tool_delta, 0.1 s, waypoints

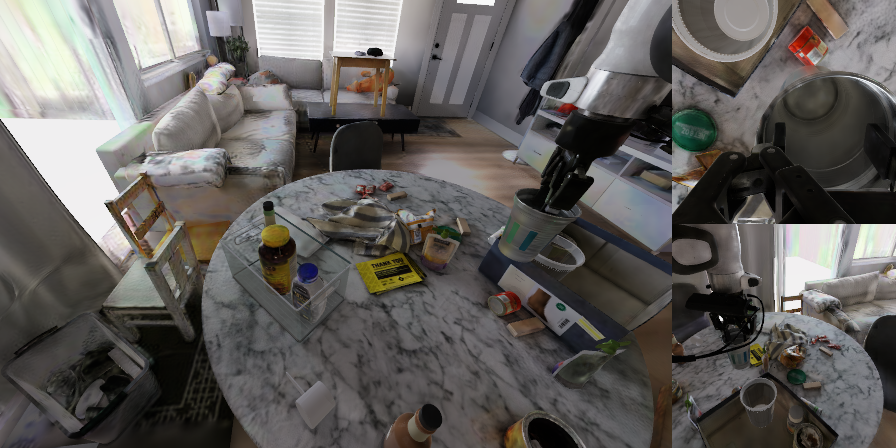R 385 252 380, 1 100 -1, -46 -1 -89, 60. Camera 515, 3 62 78, 100 -5 0

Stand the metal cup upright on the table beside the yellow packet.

R480529500501499506528
